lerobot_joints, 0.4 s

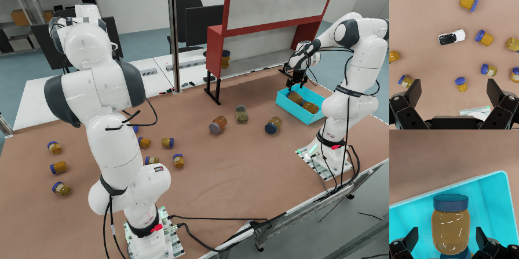R joints -17 12 -7 -130 -12 140 -1, 473 -761 119, -8 -13 -99, -23 -96 15, 88. L joints 0 -2 -2 -101 4 97 10, 540 516 419, -5 7 -100, -24 -97 -6, 88. Camera -399 491 950, 66 -31 -69, -42 -91 1
{"right_j1.pos": -17.4, "right_j2.pos": 11.9, "right_j3.pos": -6.5, "right_j4.pos": -129.5, "right_j5.pos": -12.1, "right_j6.pos": 139.5, "right_j7.pos": -1.1, "right_grip.pos": 100, "left_j1.pos": -0.1, "left_j2.pos": -1.8, "left_j3.pos": -1.9, "left_j4.pos": -101.2, "left_j5.pos": 4.1, "left_j6.pos": 96.6, "left_j7.pos": 10.1, "left_grip.pos": 100}

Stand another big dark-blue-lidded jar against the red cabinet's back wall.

{"right_j1.pos": -18.1, "right_j2.pos": 18.8, "right_j3.pos": -7.1, "right_j4.pos": -129.1, "right_j5.pos": -13.5, "right_j6.pos": 146.4, "right_j7.pos": -0.7, "right_grip.pos": 100, "left_j1.pos": -0.1, "left_j2.pos": -1.8, "left_j3.pos": -1.9, "left_j4.pos": -101.2, "left_j5.pos": 4.1, "left_j6.pos": 96.6, "left_j7.pos": 10.1, "left_grip.pos": 100}
